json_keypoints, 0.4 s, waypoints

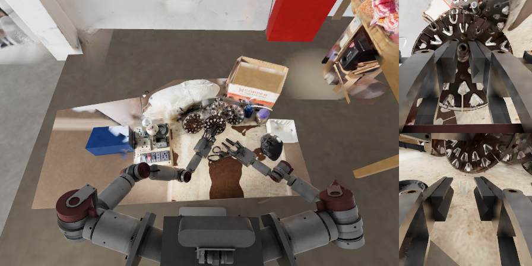R 471 -130 26, 68 67 -30, 71 -71 1, 25. L 541 -60 77, 88 -46 -15, -42 -56 -72, 13. Camera -2 38 1191, 42 0 -91, 0 -100 1
{"right": {"points": [389.1, -210.9, 61.7, 454.5, -114.3, 25.7, 486.5, -146.3, 26.2]}, "left": {"points": [436.0, -4.4, 94.7, 534.2, -68.8, 64.9, 547.9, -50.5, 88.7]}}

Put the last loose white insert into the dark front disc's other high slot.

{"right": {"points": [394.0, -204.0, 56.7, 458.8, -107.1, 20.1, 491.6, -139.2, 22.0]}, "left": {"points": [436.0, -4.4, 94.7, 535.3, -67.4, 66.7, 546.9, -51.9, 86.9]}}
